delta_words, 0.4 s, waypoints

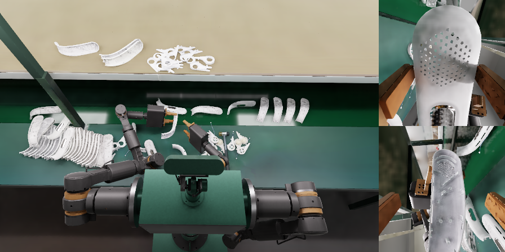R -15 1024 603, -65 13 75, 3 99 -15, 72. L -80 1042 673, 98 20 6, 19 -97 16, 50. Camera 1187, 0 86 51, 100 -1 0

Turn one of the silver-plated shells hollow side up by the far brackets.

R left 31 up 1 near 12 tipnear 1 tipleft 5 open 1 L right 5 up 7 away 9 tipnear 1 tipright 7 close 5
